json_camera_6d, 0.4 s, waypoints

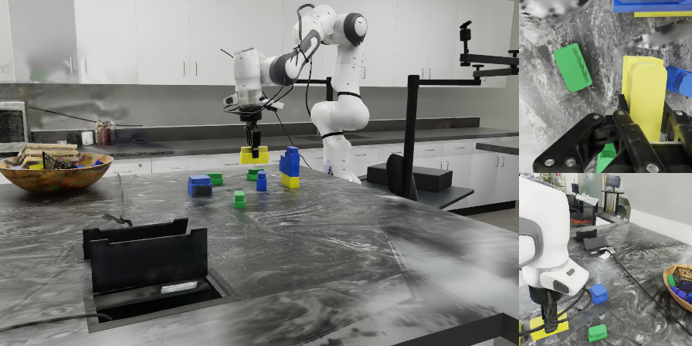R -17 -66 1547, 9 97 22, 24 19 -95, 32. Camera 325, 1 -98 -18
{"arm": {"position": [-0.017, -0.066, 1.547], "rotation": [0.967, -0.140, 0.211, 0.236, 0.193, -0.952], "gripper": 0.032}}

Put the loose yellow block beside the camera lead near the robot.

{"arm": {"position": [0.028, -0.070, 1.716], "rotation": [0.982, -0.120, 0.147, 0.168, 0.183, -0.969], "gripper": 0.000}}
